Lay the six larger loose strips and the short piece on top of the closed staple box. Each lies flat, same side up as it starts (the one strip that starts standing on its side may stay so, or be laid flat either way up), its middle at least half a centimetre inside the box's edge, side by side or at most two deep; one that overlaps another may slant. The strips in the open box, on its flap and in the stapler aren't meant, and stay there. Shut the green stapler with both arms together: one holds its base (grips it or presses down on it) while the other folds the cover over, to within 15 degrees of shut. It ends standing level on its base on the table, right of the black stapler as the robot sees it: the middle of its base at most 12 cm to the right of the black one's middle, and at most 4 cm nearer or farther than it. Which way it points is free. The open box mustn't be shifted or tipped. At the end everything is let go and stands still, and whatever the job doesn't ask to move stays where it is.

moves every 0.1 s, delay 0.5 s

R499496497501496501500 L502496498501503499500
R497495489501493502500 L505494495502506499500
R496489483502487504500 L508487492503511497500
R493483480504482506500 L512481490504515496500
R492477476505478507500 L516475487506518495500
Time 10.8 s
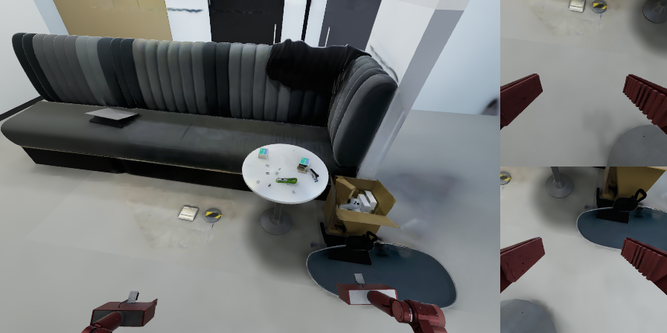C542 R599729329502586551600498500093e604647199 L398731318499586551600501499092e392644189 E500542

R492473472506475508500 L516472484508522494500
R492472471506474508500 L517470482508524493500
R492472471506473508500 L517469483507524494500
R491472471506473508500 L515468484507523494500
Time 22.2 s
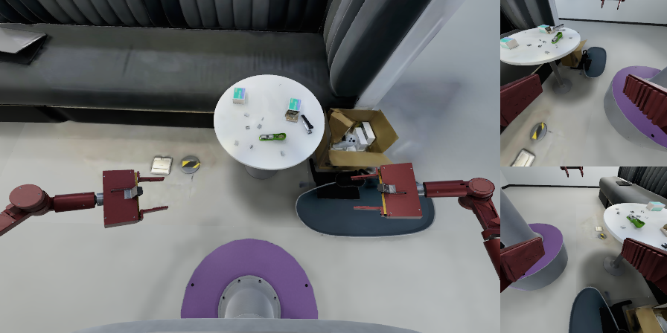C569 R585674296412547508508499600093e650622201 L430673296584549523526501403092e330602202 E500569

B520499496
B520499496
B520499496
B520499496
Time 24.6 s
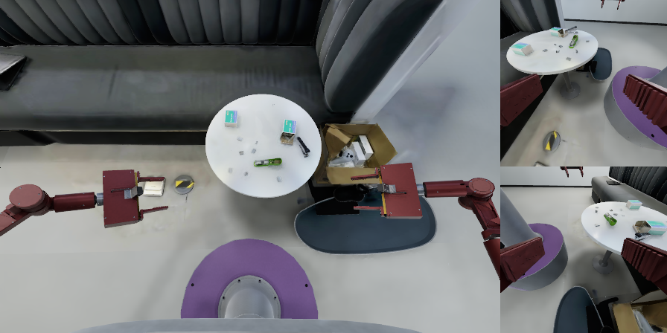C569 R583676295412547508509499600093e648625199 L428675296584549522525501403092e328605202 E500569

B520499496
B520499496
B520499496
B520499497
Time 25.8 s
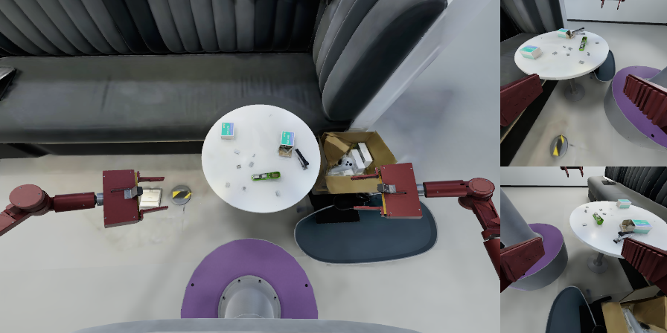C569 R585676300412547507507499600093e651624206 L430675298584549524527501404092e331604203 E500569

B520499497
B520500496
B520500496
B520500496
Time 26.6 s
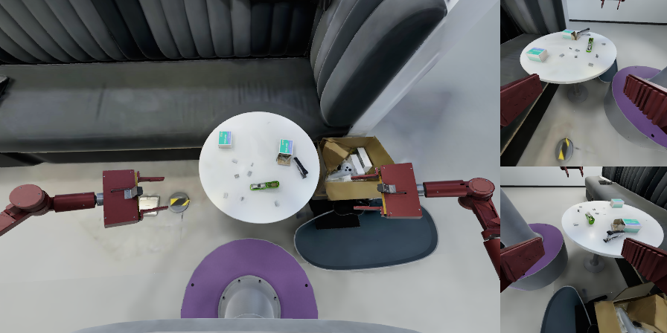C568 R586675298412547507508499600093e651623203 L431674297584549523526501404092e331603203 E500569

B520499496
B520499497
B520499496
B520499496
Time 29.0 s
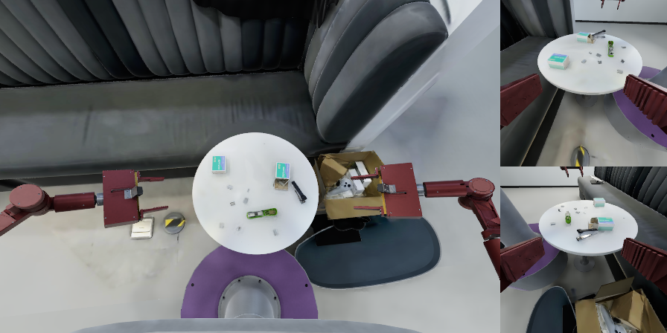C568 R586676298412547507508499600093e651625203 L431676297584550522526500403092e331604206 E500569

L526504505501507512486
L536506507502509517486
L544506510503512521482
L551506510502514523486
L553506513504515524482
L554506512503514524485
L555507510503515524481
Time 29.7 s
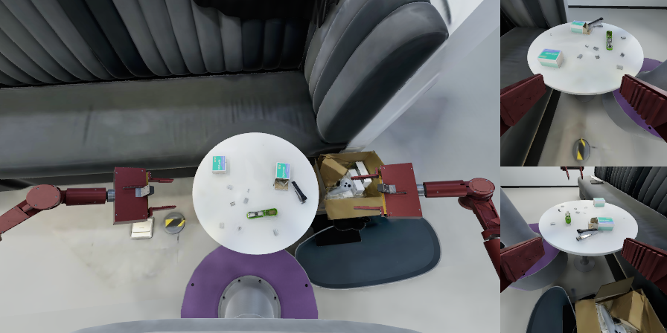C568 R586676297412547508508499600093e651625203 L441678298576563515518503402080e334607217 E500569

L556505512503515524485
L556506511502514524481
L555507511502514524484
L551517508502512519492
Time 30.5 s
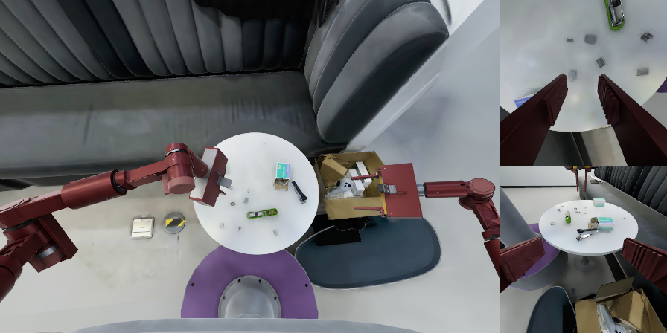C568 R586676297412547508508499600093e651625203 L484687305516599499471503404029e385620270 E500569

L502514500
L501510499
L500508500
L500504500
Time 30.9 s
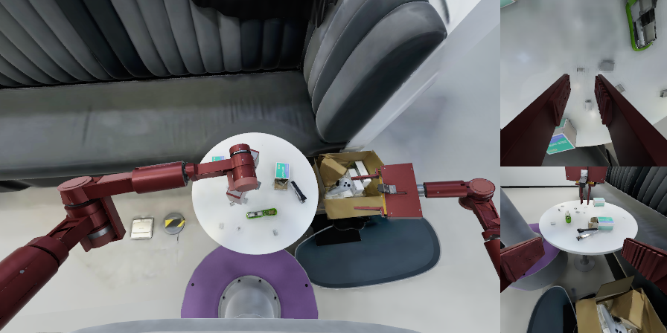C568 R586676297412547508508499600093e651625203 L498698308500600500463500407026e410618279 E500569

hold
hold
hold
L499504499
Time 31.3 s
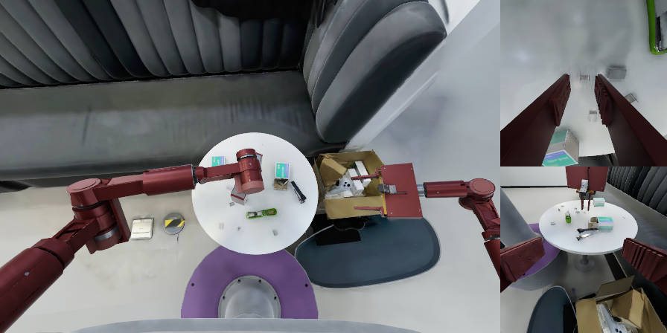C568 R586676297412547508508499600093e651625203 L499702308500600500463500407026e413619278 E500569

L498507498
L498508498
L499508499
L500506499
L500505500
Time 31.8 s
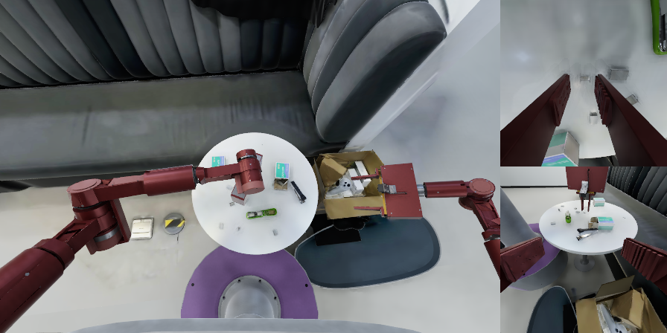C568 R586676297412547508508499600093e651625203 L499703308500600500463500407026e413619277 E500569

L500503500500500500482
L500501499500500500482
L500501499500500500494
hold
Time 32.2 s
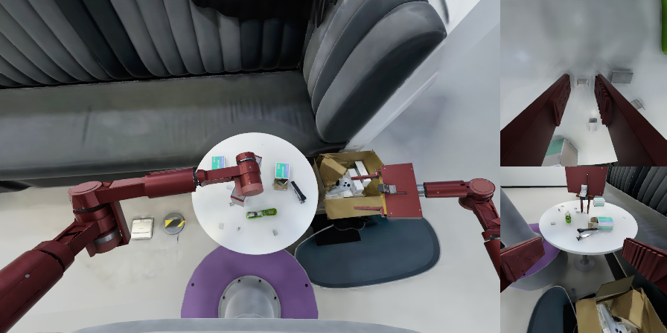C568 R586676297412547508508499600093e651625203 L498706307500600500463500407026e413620277 E500569

hold
hold
hold
hold
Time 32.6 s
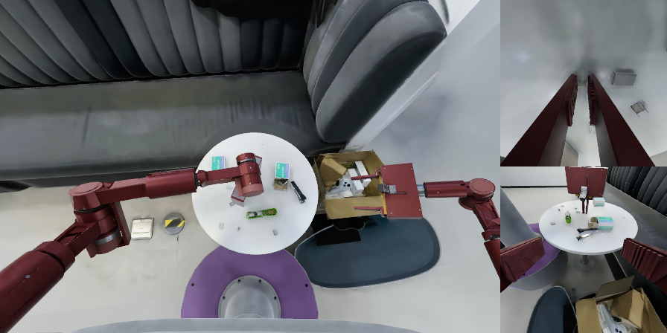C568 R586676297412547508508499600093e651625203 L498706307500600500462500407011e413620276 E500569

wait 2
L499494500
L499487500
L493478507499497500500
L486471513500495500500
L477465521500492500500
L472462525500490500500
L465472531500486500500
L459485537500483500500
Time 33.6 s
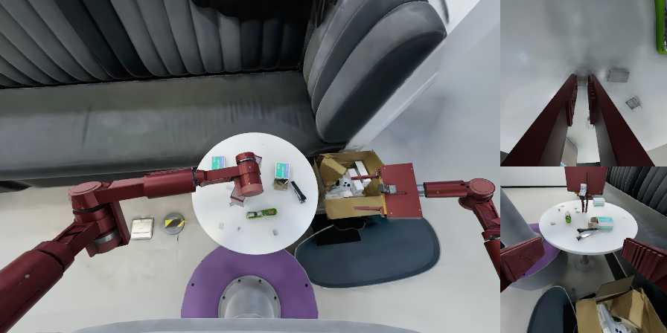C568 R586676297412547508508499600093e651625203 L497702308500600499464499407011e411619277 E500569

L461497535500484500500
L464503532500486500500
L475509522500491500500
L484514513500494500500
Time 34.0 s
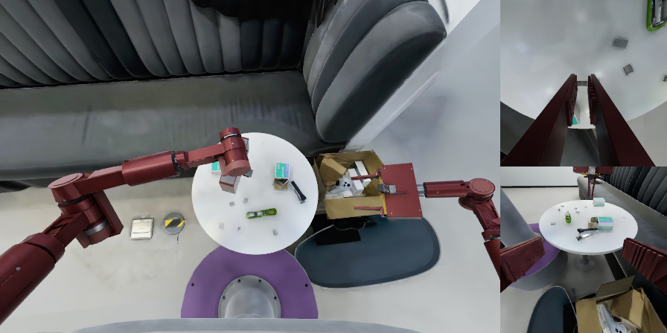C568 R586676297412547508508499600093e651625203 L484687320501600499482500402011e402616281 E500569

L493514505
L498512501
L500509500
L500507499
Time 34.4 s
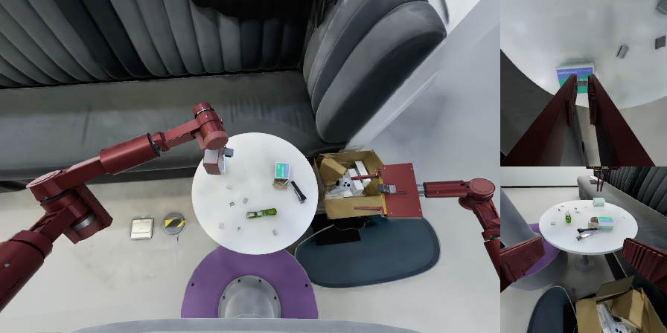C568 R586676297412547508508499600093e651625203 L470688333500600500500500400011e396615281 E500569

L500504499
hold
hold
hold
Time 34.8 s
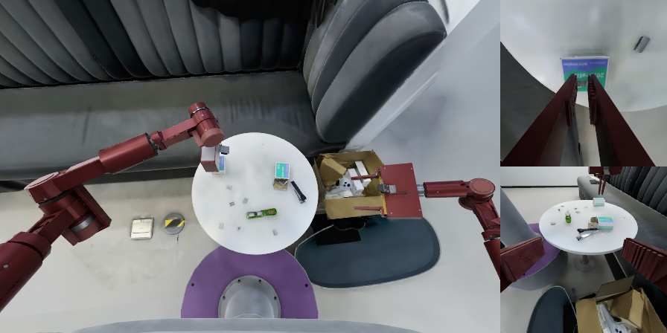C568 R586676297412547508508499600093e651625203 L469693334500600500502500400011e395616280 E500569

L499504499
L499507498500498501500
L499508498
L500508499
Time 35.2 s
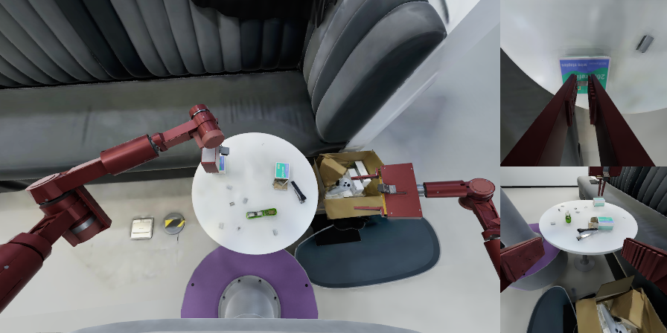C568 R586676297412547508508499600093e651625203 L469694333500600500502500400011e395617280 E500569

L500507499
L500505500
L500503500500500500513
L500501500500500500513
L500501499500500500505
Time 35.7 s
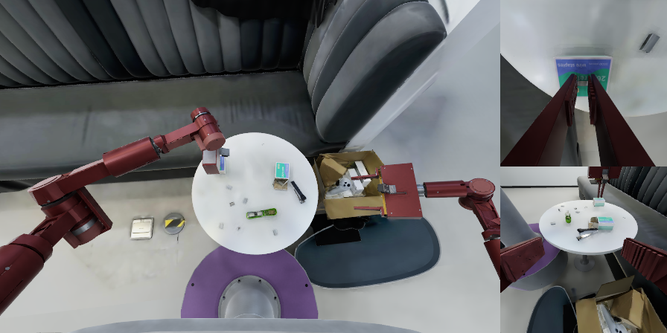C568 R586676297412547508508499600093e651625203 L469696333500600500504500400011e396617279 E500569

hold
hold
hold
hold
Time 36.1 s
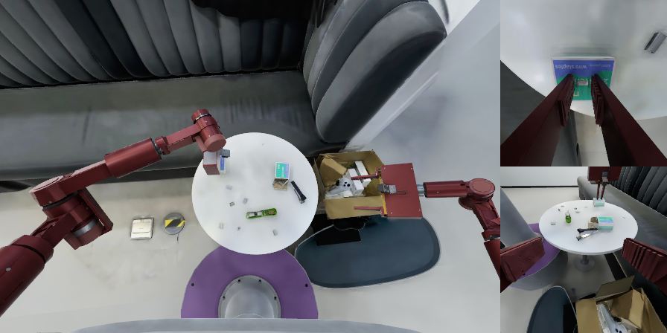C568 R586676297412547508508499600093e651625203 L469698333500600500504500400023e396618279 E500569

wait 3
L500493500
L500485499
L503475492500505500500
L507468487500510500500
L517480469500518500500
L524494453500524500500
L522514456499520499500
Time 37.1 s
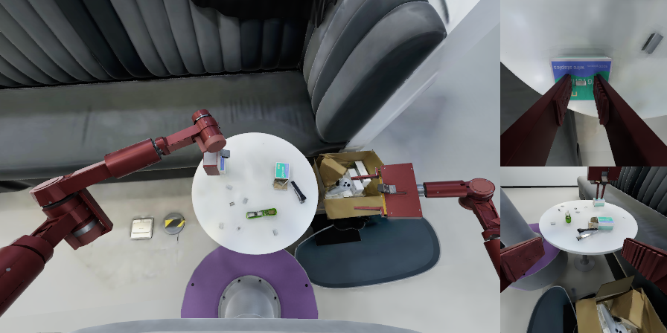C568 R586676297412547508508499600093e651625203 L469695332500600500503500400023e396617279 E500569

L517527466499516499500
L509528479500509500500
L505526489500504500500
L502519495
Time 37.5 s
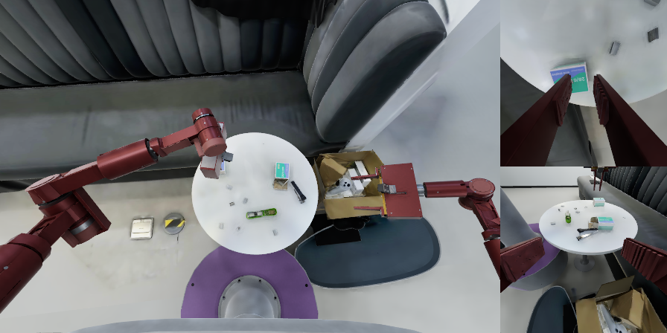C568 R586676297412547508508499600093e651625203 L476686320500600500478500402023e395618278 E500569

L500513499
L500509500
L500507499
L500504499
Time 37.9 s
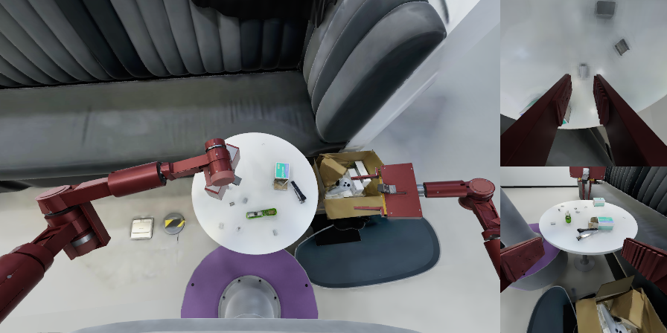C568 R586676297412547508508499600093e651625203 L480698310500600500462500407023e397622274 E500569

hold
hold
hold
L500502501500497500500
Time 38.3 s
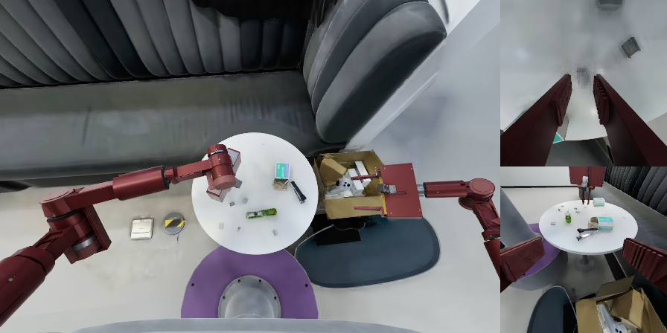C568 R586676297412547508508499600093e651625203 L480701310500600500462500407023e397623273 E500569

L499504502500494500500
L499506501500495501500
L499507500
L500506500
L500506500
L500506500
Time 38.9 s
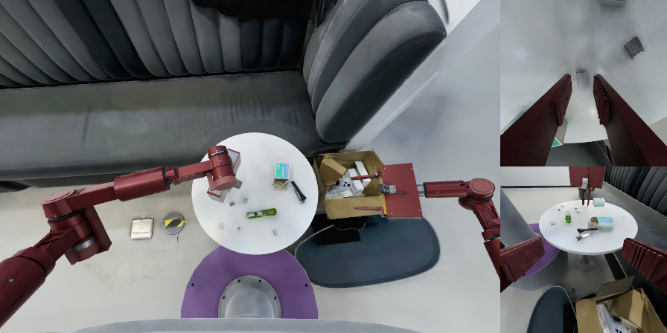C568 R586676297412547508508499600093e651625203 L480703310500600500466500406023e398623272 E500569

L500505500
L500503499500499500485
L500501499500499500485
L500500499500500500495
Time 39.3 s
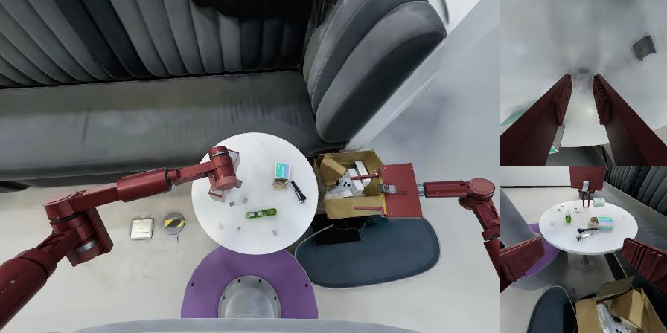C568 R586676297412547508508499600093e651625203 L480705311499600500468500405023e398624271 E500569

hold
hold
hold
hold
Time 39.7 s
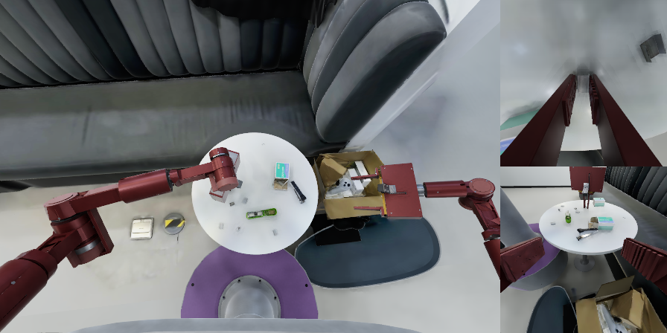C568 R586676297412547508508499600093e651625203 L480706311499600500469500405011e399624271 E500569

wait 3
L500493500
L499486501
L495476508500497500500
L491467514500494500500
L485461523500490500500
L479458529500487500500
L475476536500484500500
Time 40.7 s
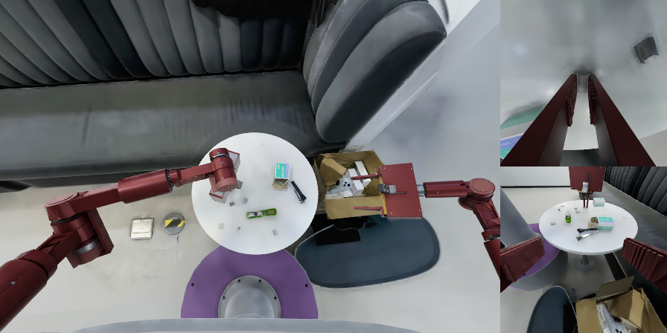C568 R586676297412547508508499600093e651625203 L480704310499600500468500405011e398623272 E500569

L471494541501482500500
L479507530501487500500
L486514519500492500500
L494514508500496500500
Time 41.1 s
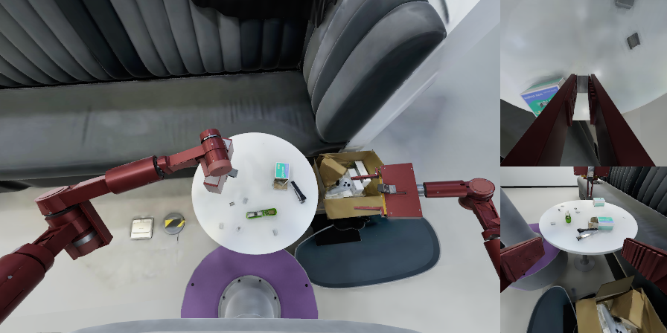C568 R586676297412547508508499600093e651625203 L474688319499600499482499402011e395621275 E500569

L498512502
L500509500
L500507500
L500504500
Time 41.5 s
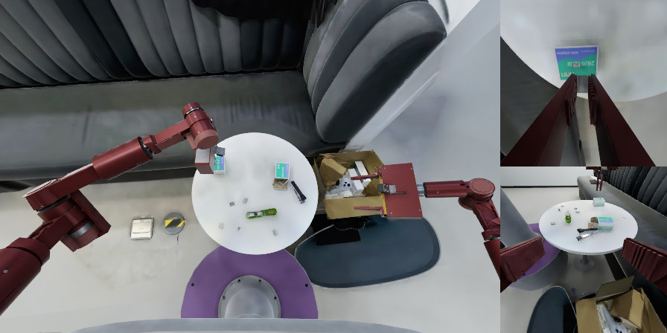C568 R586676297412547508508499600093e651625203 L464690332499600500503500400011e393619277 E500569

hold
hold
hold
L500504501
